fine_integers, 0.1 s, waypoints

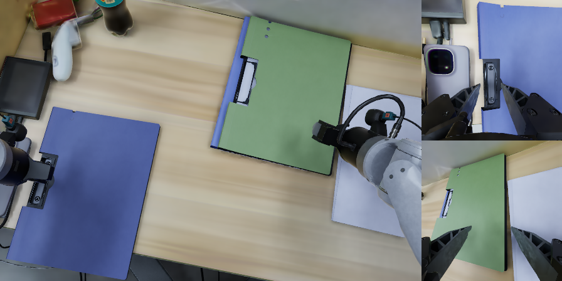R 465 -230 52, 53 27 -80, -10 -92 -37, 75. L 322 339 33, 10 -7 -99, -8 -100 6, 40. Camera 142 -22 874, 33 3 -94, 10 -100 0
46462,-22990,5220,-26840,2785,-7531,7485,32240,33874,3271,30727,-1138,1637,3956

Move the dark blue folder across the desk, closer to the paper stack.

46419,-22786,5284,-26860,2795,-7497,7510,32232,33888,3095,30695,-1072,1717,3893
